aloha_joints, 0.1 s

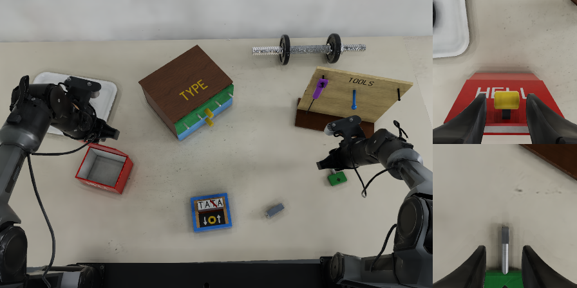R joints -13 92 -40 20 30 -47, 284 -338 56, 24 8 -97, 29 -96 -1, 30. L joints -3 89 -67 -4 62 15, 323 269 171, 17 -6 -98, -29 -96 1, 35. Camera -1 -4 865, 38 -2 -92, -3 -100 1
[-0.055, 1.554, -1.164, -0.073, 1.075, 0.266, 0.34, -0.228, 1.604, -0.690, 0.352, 0.519, -0.817, 0.29]

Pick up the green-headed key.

[-0.052, 1.528, -1.176, -0.072, 1.099, 0.273, 0.35, -0.228, 1.605, -0.696, 0.346, 0.529, -0.819, 0.28]
